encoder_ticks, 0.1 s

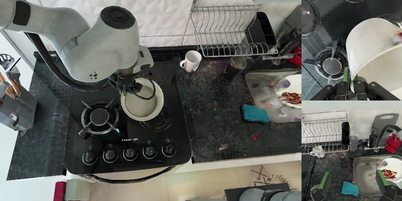R joints -7 -70 -42 -172 -11 156 -32, 347 -620 444, 83 1 -56, -1 -100 -2, 85. L joints -2 20 -42 -122 27 136 -32, 434 29 191, 9 4 -99, -46 -88 -8, 7. Camera 81 -6 776, 46 -9 -88, -10 -99 5
1965,1250,1566,95,1921,3827,1688,85,2024,2271,1572,662,2353,3594,1689,7

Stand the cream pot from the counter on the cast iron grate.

1965,1250,1566,95,1921,3827,1688,85,2105,2195,1535,602,2216,3569,1756,0
